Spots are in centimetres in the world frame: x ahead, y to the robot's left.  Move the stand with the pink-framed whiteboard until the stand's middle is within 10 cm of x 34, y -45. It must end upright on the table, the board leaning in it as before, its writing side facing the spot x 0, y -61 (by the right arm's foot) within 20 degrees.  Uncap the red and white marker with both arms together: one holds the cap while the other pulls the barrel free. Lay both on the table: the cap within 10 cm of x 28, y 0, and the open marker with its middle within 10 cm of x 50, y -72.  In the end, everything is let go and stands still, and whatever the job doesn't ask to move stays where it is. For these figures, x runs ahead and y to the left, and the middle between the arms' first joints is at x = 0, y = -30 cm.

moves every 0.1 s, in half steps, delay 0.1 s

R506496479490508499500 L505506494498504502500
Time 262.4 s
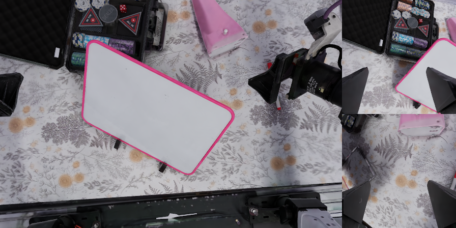C586 R552640285444563553583540540088 L422611276512550586596473502088

R510492457480518496500 L511510491498508502500
R516458425477530494490 L522524480494514503500
R518416401481538492490 L535534471492522503500
R517376393489544493484 L551544457489530505494
R516352397497548492491 L562546446489536505494
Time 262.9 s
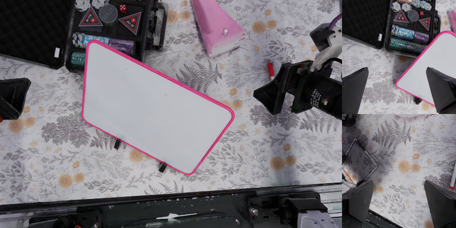C586 R555637275453572551588541524078 L424616274515554583596473500087

R507372410501552494487 L569548439489542507492
R499404415499556494493 L571552437489544505495
R475450425498556500492 L569556439487544505493
R460470438502556502500 L569560439487542505495
R435504445505552507500 L569558439487542505493
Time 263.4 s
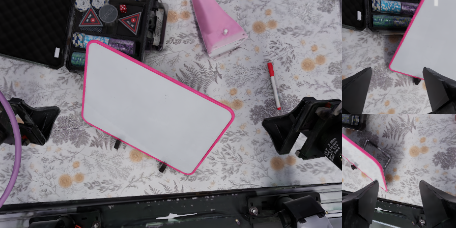C586 R550617257468572561593537506062 L435628264529563572595476482076

R418532454507550511500 L571556439487542505495
R404566454503546510500 L569554439488542503493
R396580459503546510500 L568556441488542503500
R387580464505544513500 L567558438488542503493
R379580464505542513500 L567558438488542503495
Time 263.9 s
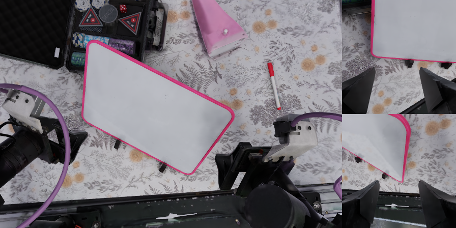C586 R530629241476575561594534495061 L448641254542571557590476463066

R381580462507540513495 L566556440488540501493
R379580460507538513495 L564554442488538501500
R386580458507534509500 L555546449488534499495
R390576459505528507500 L550536459490530497500
R407546470507520507500 L537524474494522497500
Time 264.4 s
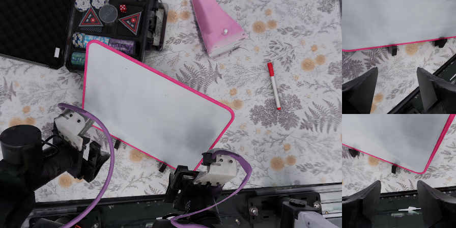C586 R508652228489578561594528482057 L459653243550578538581475447058

R421516482509514511500 L530520481496518498500
R450488499511510513500 L521508490498514496500
R471474507511508513500 L514502497501510494500
R483472512511506509500 L510498501503508494500
R485472513511504507500 L512496501503506494500
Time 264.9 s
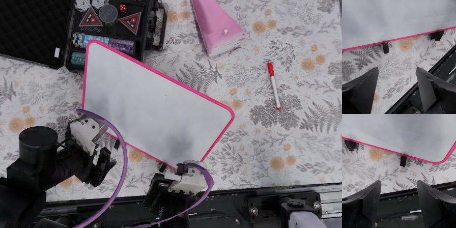C586 R499660223492579561593527476057 L462656240551580532578473443057

R487474511511504507500 L512498499503506494500
R487474511512502505500 L512496499501506494500
R491480509510502503500 L510498499501506494500
R497488506506500501500 L508496499500504496500
R504498504 L504498500
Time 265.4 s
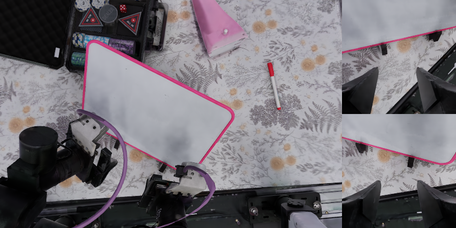C586 R496656224490576564592532476057 L463656240553578532576472441057

R506504501
R506504499
R504504498
R504504498
R502504498
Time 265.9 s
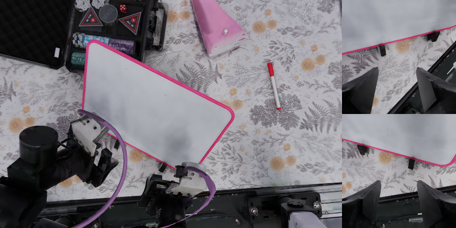C586 R496656225490575565592532477057 L464656240554578531575472440057

R502504498
R502504498
R502504498
R502504498
R498516498496502500500 L498506516508494503500
R494526497492504499500 L499514530516490504500
R492556499488508495505 L496542536521484508504
R488582501485512492505 L494566538525478511500
R484602502481516490508 L495584530523476512508
R481612508481518490505 L495588528525476513505
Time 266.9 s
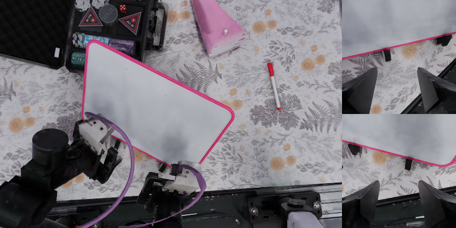C586 R496663224496577564593526474061 L464665241550578536577478441061

R487596513484514496496 L501570530521480508500
R487574513488510503495 L503560532518484506500
R493552513491506507491 L504544537512486503490
R501546512493506505495 L503538534508488501490
R507542509494504501494 L501528526506490501490
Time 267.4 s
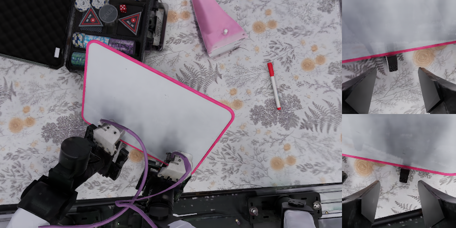C586 R495678227504580560592520467057 L464681241544580541581485444059

R511536507494504499500 L498524518504492502500
R508524503494502499500 L497512512504492500500
R504516502494502501500 L495506510502492502500
R504514500494502501500 L492506503500492502500
R504514500494500499500 L492506503500492502500
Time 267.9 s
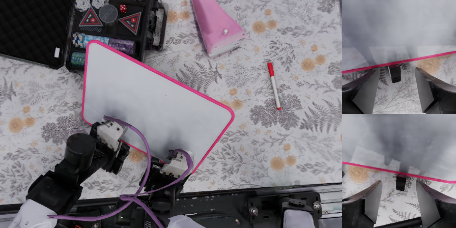C586 R496682228505580560592520466053 L465684243544579543581485444053

R506514499494500499500 L492506503500492502500
R506512499494500499500 L492506501500492502500
R506512499 L492506501500494504500
R502506500 L492506499500494504500
L492506497
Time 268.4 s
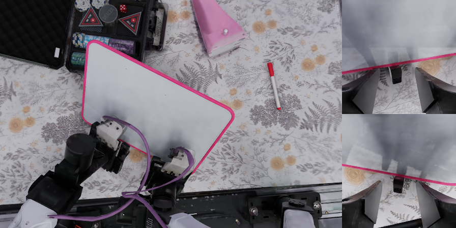C586 R497683228505581558592519466053 L465684244543579544582485445053

L494506497
L494506495
L495506493
L497504494
R500502500500500500473 L497504494496500502474
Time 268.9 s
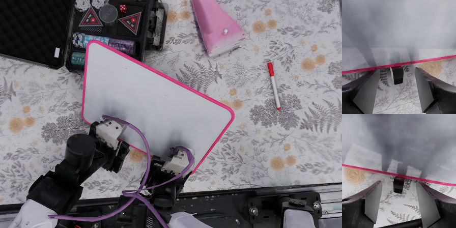C586 R496684228505582557592519466053 L465684244542579545583486446053

R502506498500500500473 L497502494496500502474
R500504500500500500460 L499502494496502500460
R500504500500502500473 L503498494496504498472
R498502500500502500481 L505498494498504498481
R498502498500500500485 L505498494498504498484
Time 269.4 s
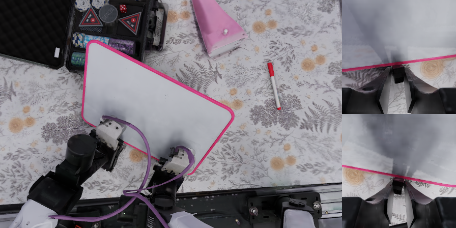C586 R496684228505582557592519466017 L464684244541579545584487447017

R498500498500500500485 L504498496498504498484
R498500498500500500485 L504498496498504498484
R504496500502502496490 L503494492
R508490501503502494490 L501492488496502500490
R506478503505500494490 L499480490498502498490
R504466502507500495490 L499468492500500498490
R503458506509494495490 L504458498504492496490
R503452512510490497490 L509450509509488495490
R514454522512478497490 L522450520513476493490
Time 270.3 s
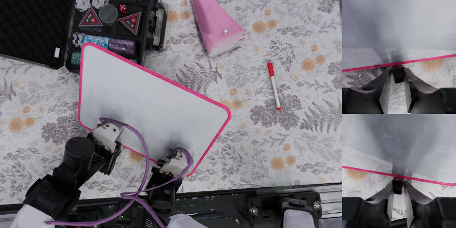C586 R495683227504582556592519466016 L462683241538581544586487450017

R521456528512468499490 L531450529515468491490
R540458538512456499490 L547452533517458490490
R546460545512448501490 L554452538519450490490
R559462550512440501490 L564454539521444490490
R567464555512434501490 L572456539523440492490
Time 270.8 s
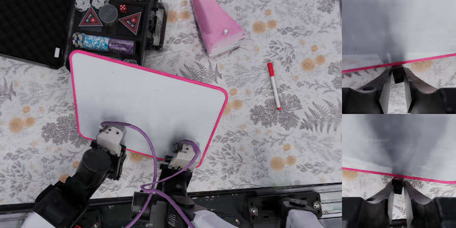C586 R502682230494583556597518483016 L467682238529582549593487466017

R571468557512430501490 L574458540523438494490
R569470557512426499490 L571462537520436498490
R565474557514422499490 L565464537520436502490
R561476554514420501490 L559468532518436504490
R559478554514418501490 L555470532517436508490
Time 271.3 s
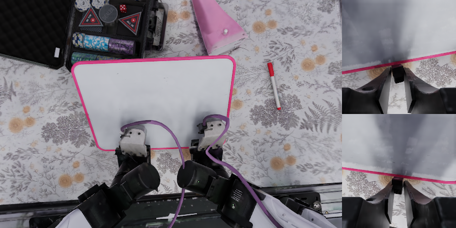C586 R519681240477583550597519512016 L484681236515582556599486494018

R557480554514416503490 L551470531519434510490
R555480556516416504490 L551468531519436512490
R552482560518418506490 L549468533520436516490
R546482561518426506490 L549466537521440514490
R540480562518432506490 L548466539521444514490
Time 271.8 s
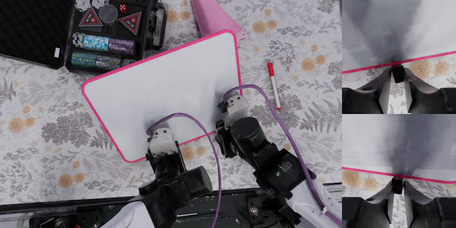C586 R535681251461583539588521542016 L502681237497583556596487525018

R526484561516442506490 L540472538519454512490
R520486560514452503490 L536474540519462508490
R511494547512464503490 L526482537518472504490
R506500537508474503490 L523488530516482502490
R500504522506482501490 L512494523514488499490
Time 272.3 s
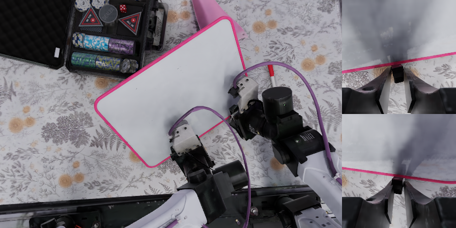C586 R543682261453582532577521560016 L514682239482582555588489546017

R498508516504488500490 L508498519510492499490
R497508510502492500490 L504496517510494499490
R499508506 L505496515508496499490
R499504506 L503494514508496499490
R500504504 L503492514508496499490
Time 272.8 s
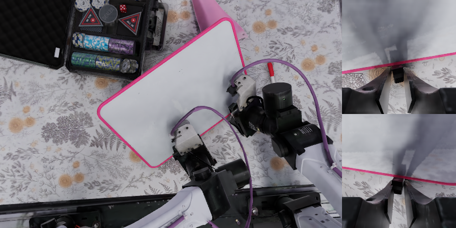C586 R543684262452583530575521563016 L515684240480581555587489548017

R499504506 L503490514508496499490
R499504506 L503490514508496499490
R500502504500496500515 L501490514508496499514
R500500502500496500515 L501488514508496501514
R500498502500496500526 L499484512508496501525
R500490504502496500514 L499482512508498501514
R504488502502496498510 L499476508508498501509
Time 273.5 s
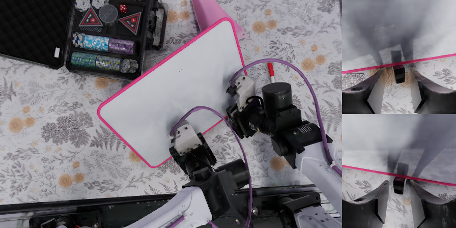C586 R543685261450582527573523564036 L514684240479581555587489549037

R508488499500498496500 L500474502506498503500
R515480489 L516458500508500499500
R518472482498498496500 L535444495509504495500
R527460473496498496500 L549424491514520485500
R529448471498496496500 L554410479518536478500
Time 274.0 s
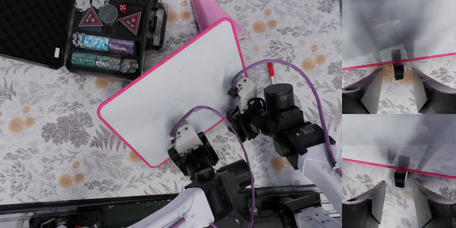C586 R545684258452584524574523564042 L515681240479581555586489550042

R546430485502500496500 L541382488523554470500
R561416496506506497500 L532346505528566461500
R578406526511516495500 L524322541531570455500
R586404541513524491500 L524316565529572453500
R586420565512534485510 L522328583527570454500
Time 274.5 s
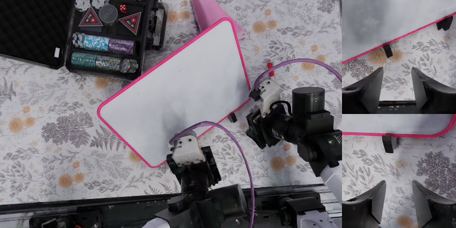C586 R557674256458587527580521557042 L517662237509576564594472520042

R584436583512544481510 L520340580524572458500
R572456602510552477518 L521344570526574458500
R565474615506560477511 L524340565527576456500
R551482614506556479515 L520336564529568457500
R543480615510552481508 L517326568531562455500
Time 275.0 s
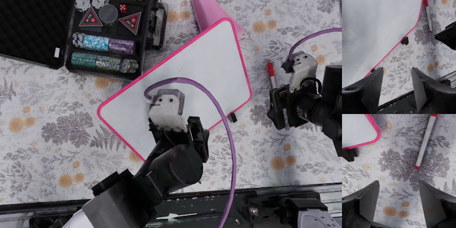C586 R572668270479592534594509533063 L514639255543566561587452490042

R528474597516538485509 L520336560532546459500
R516468582517524492500 L519354552532532465500
R504468561517514496500 L523396526527524475500
R497468548516508500500 L525424513522518480500
R494470538516504500500 L523440508520514484500
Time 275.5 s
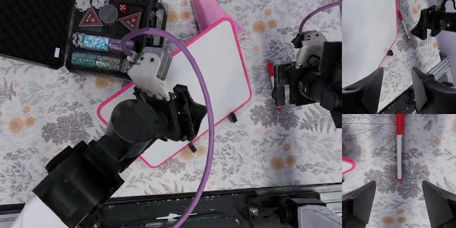C586 R577669280493593535599501516072 L512623265561555557577442474042

R492470535516502502500 L521442510520512484500
R492470535516502502500 L521444512520510484500
R490470535516502502500 L519444512520510484500
R493472531516502502500 L517446512518508486500
R494480523512500501500 L513454511515506487500
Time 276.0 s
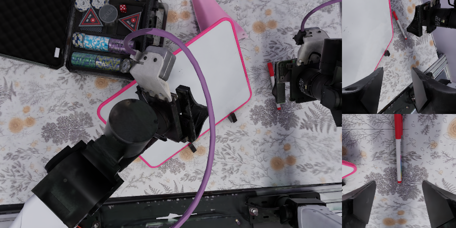C586 R577668282494592538599501515072 L514621265565552556574441469042

R499488512508500501500 L509462509511502491500
R499492506 L506476505507500495500
R500492502 L500488502
R500494500 L498496500
R500494500
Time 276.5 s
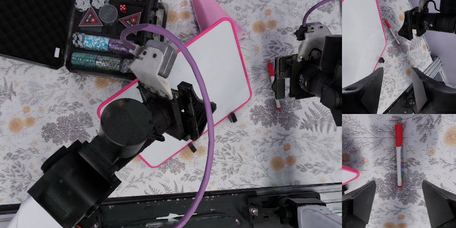C586 R577667285494591541599500514072 L516616267568545557571439464042

R500494500 L496502498
R500496500 L496502498
L496502498
L496502498
hold
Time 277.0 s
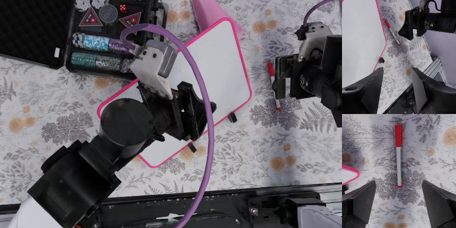C586 R577666285494591542599500514072 L516616267568545557571439464042

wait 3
R503510492492500497500
R504520484484500496500
R504544478468500495490
R505568472453502491490
R505596472441500490484
R503608470437500490491
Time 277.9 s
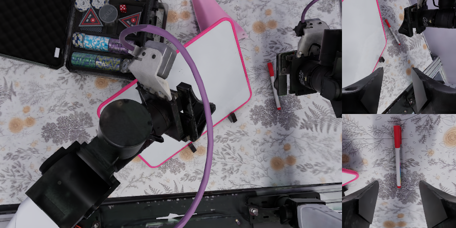C586 R577669286495594535599500514062 L515616266568546557571439464042

R503598474449500491487
R502584480463500492492
R502568478475500493489
R502558478482502496493
R502548478486502497493
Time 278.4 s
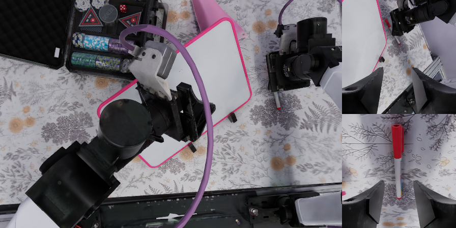C586 R577684286498599513599500515044 L515616266568546557571439465042

R502542476486502497500
R503540470484502496485
R503538466484502498487
R503536466484502498491
R503534466484502498500
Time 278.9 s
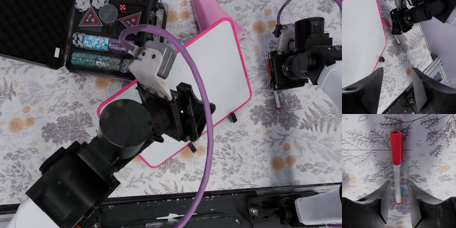C586 R577685287498599514599499515027 L515616266568546557571439465042

R504534464482502498500
R504534464482502498500
R503532466484502498474
R503522470486500499474
R500506480490500499484
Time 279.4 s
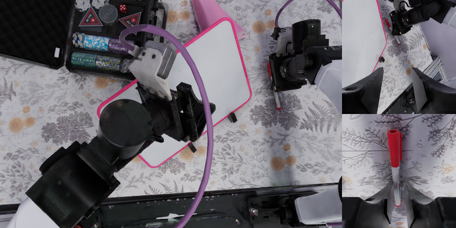C586 R577688285500599511599498515013 L515616266568546557571439465042

R498508480490500501493
R498506480492500501493
R496506479492500501493
R493498471487498505493
R489488465485496507493
R478452456488490521493
R467416450494482536492
R447370446508476555492
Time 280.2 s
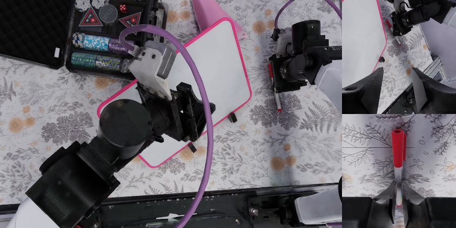C586 R576687283497600508599501516009 L515616267568546557571439465042

R434334457527474569492
R406330458538472578492
R378346452538470582492
R357368447534464584492
R346374448532462586492
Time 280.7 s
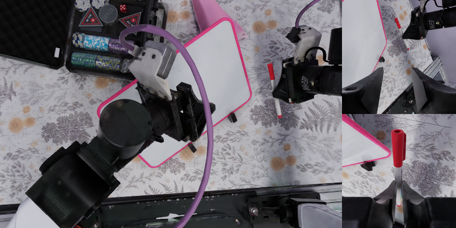C586 R565661277461589523590532530009 L515616267568546557571439465042

R346370456536462584492
R347360462540464584492
R357362461540466580492
R368368456537466576492
R400400460528472557492
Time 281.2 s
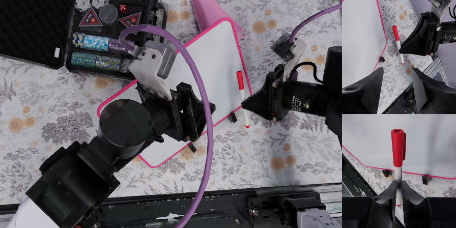C586 R539642268424559526563557553009 L515616267568546557571439465042

R427428464520478542492
R458450480513484527492
R477464488510490519492
R487468493509492513492
R489472493509492511492
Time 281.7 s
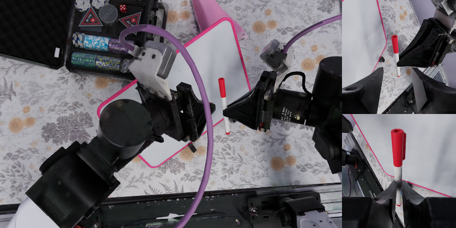C586 R529634264413543524548563561009 L515616267568546557571439465042

R491474491509492509492
R491474491509492509492
R493478491509492507492
R495484491506494505492
R496492496
